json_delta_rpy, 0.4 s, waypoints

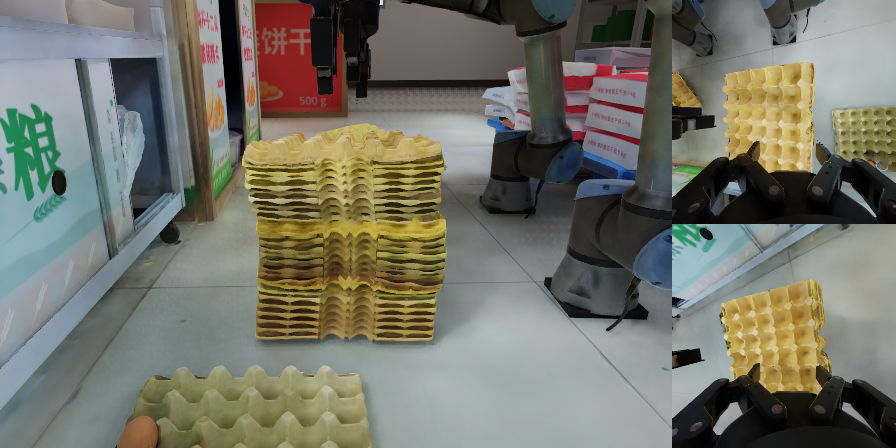R 459 232 390, 0 38 -92, -16 -91 -38, 87. L 500 424 412, -2 -26 -97, -1 97 -26, 87. Camera 443 1166 453, 6 -94 -33, -100 -6 0

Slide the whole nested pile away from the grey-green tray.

{"right": {"position": {"x": -3.3, "y": -12.2, "z": 4.0}, "rotation": {"roll": 2.5, "pitch": -2.3, "yaw": 8.4}}, "left": {"position": {"x": 2.5, "y": -7.9, "z": -2.0}, "rotation": {"roll": -0.1, "pitch": -0.1, "yaw": -0.4}}}
